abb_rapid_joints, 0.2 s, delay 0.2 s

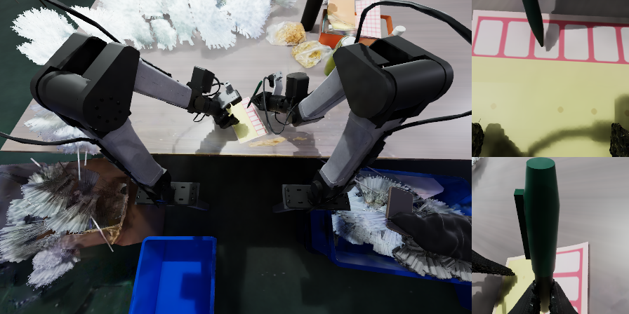R joints 15 109 35 46 -36 26, 374 -49 46, 53 74 -41, 42 -65 -64, 9. L joints -21 103 44 3 27 34, 326 38 15, 29 -61 -73, -90 -43 0, 84. Camera -78 -3 555, 37 4 -93, 3 -100 -3
T_ROB_R: MoveAbsJ [15.2,109.2,34.6,45.5,-36.3,26.5], vmax, fine, tool0;
T_ROB_R: g_MoveTo 8.7;
T_ROB_L: MoveAbsJ [-20.7,103.1,43.9,3.3,27.2,34.4], vmax, fine, tool0;
T_ROB_L: g_MoveTo 83.9;

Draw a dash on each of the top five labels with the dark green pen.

T_ROB_R: MoveAbsJ [15.1,110.4,34.5,45.0,-36.1,27.0], vmax, fine, tool0;
T_ROB_R: g_MoveTo 0.0;
T_ROB_L: MoveAbsJ [-20.9,104.6,41.9,2.2,26.7,34.0], vmax, fine, tool0;
